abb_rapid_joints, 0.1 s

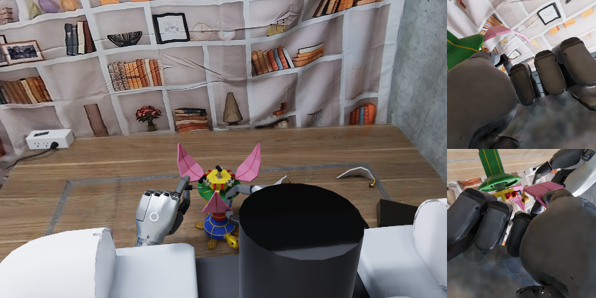R joints -92 -27 -14 -134 -40 6 -4, 368 11 224, 28 83 -48, -94 14 -31, 2, tips -26 -166 220, -24 -173 221, -7 -148 128, 12 -151 122, 32 -151 116. L joints 73 17 14 -92 91 3 63, 478 92 197, 90 -39 -19, 25 11 96, 10, tips -36 158 226, -38 176 227, -12 147 136, 10 150 133, 29 151 125. Camera -204 71 813, 80 -8 -59, -10 -99 0
T_ROB_R: MoveAbsJ [-92.4,-26.8,-13.9,-134.0,-40.2,5.9,-4.0], vmax, fine, tool0;
T_ROB_R: g_MoveTo 1.7;
T_ROB_R: Set_thumb [-26.3,-165.6,220.3];
T_ROB_R: Set_index [-24.3,-172.9,221.2];
T_ROB_R: Set_middle [-6.5,-147.9,127.6];
T_ROB_R: Set_ring [12.4,-150.9,121.8];
T_ROB_R: Set_little [31.7,-150.8,115.8];
T_ROB_L: MoveAbsJ [73.0,17.4,13.7,-92.3,91.2,2.9,63.3], vmax, fine, tool0;
T_ROB_L: g_MoveTo 10.1;
T_ROB_L: Set_thumb [-36.4,157.9,226.0];
T_ROB_L: Set_index [-37.6,175.6,226.9];
T_ROB_L: Set_middle [-12.4,146.9,136.0];
T_ROB_L: Set_ring [10.1,149.5,132.6];
T_ROB_L: Set_little [28.7,151.4,125.1];

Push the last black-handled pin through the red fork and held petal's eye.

T_ROB_R: MoveAbsJ [-91.1,-26.6,-14.0,-132.7,-39.6,6.2,-4.0], vmax, fine, tool0;
T_ROB_R: g_MoveTo 0.0;
T_ROB_R: Set_thumb [-26.6,-165.0,220.7];
T_ROB_L: MoveAbsJ [72.6,17.3,14.9,-92.0,91.4,3.7,63.4], vmax, fine, tool0;
T_ROB_L: g_MoveTo 0.0;
T_ROB_L: Set_thumb [-36.5,157.8,226.1];
T_ROB_L: Set_ring [10.2,149.5,132.7];
